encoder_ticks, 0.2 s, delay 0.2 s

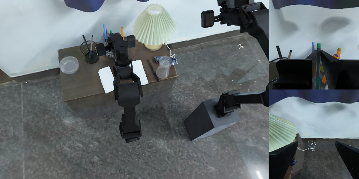R joints 0 70 75 -44 1 -1, 353 -232 284, 77 -2 -64, 0 -100 2, 86. L joints -7 98 36 55 -12 0, 461 208 153, 99 9 -12, 8 -100 -2, 7. Camera -165 266 900, 39 -11 -91, -26 -97 1
2046,2845,2899,1542,2059,2041,86,1964,3162,2459,2670,1911,2044,7

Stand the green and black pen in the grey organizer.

2046,2845,2899,1542,2059,2041,86,1967,3195,2446,2717,1915,2046,4
